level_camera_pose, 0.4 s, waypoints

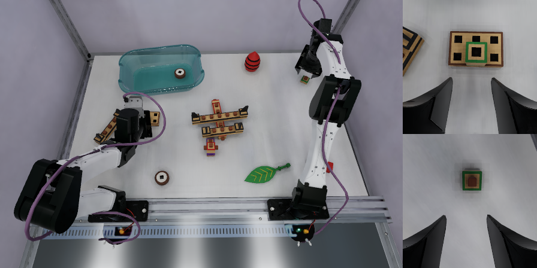R 439 793 722, 25 87 42, 86 -1 -50, 52. L -239 806 479, -2 52 85, 100 2 1, 51. Camera 872, -1 88 48, 100 1 0
R610698430525587542586499450052 L440702370498552585600502501051

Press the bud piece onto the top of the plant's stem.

R613702432526587543585501447051 L441699371500549587600500501052
